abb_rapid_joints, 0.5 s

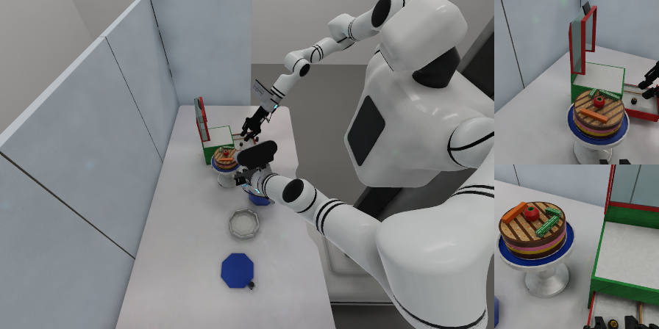R joints 8 76 -123 -102 46 35 8, 388 -239 101, 57 30 -76, 48 -88 1, 27. L joints -57 -71 165 96 156 7 -235, 394 8 175, 38 -67 -64, -87 -50 0, 16. Camera 375 431 730, 0 -64 -77, -100 -1 0
T_ROB_R: MoveAbsJ [7.5,76.3,-123.2,-102.3,46.0,34.7,8.1], vmax, fine, tool0;
T_ROB_R: g_MoveTo 26.9;
T_ROB_L: MoveAbsJ [-56.9,-71.4,165.1,96.4,155.9,6.5,-235.4], vmax, fine, tool0;
T_ROB_L: g_MoveTo 15.9;

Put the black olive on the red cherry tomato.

T_ROB_R: MoveAbsJ [6.6,75.7,-124.6,-100.0,47.7,31.3,5.7], vmax, fine, tool0;
T_ROB_R: g_MoveTo 26.7;
T_ROB_L: g_MoveTo 15.5;
